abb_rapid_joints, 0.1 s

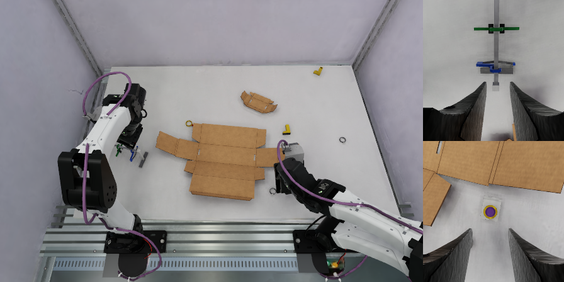R joints 45 50 21 -21 25 26, 196 -191 49, 71 11 -70, 16 -99 1, 43. L joints -5 94 75 -66 -31 -78, 307 338 117, 12 49 -86, 97 -25 -1, 28. Camera -167 21 946, 50 4 -87, 0 -100 -4
T_ROB_R: MoveAbsJ [44.7,49.5,20.9,-21.3,24.5,26.1], vmax, fine, tool0;
T_ROB_R: g_MoveTo 42.7;
T_ROB_L: MoveAbsJ [-4.7,93.5,75.2,-66.3,-30.5,-78.4], vmax, fine, tool0;
T_ROB_L: g_MoveTo 27.5;

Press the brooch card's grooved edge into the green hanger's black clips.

T_ROB_R: MoveAbsJ [50.0,55.8,24.6,-25.4,33.2,40.3], vmax, fine, tool0;
T_ROB_R: g_MoveTo 41.9;
T_ROB_L: g_MoveTo 28.4;
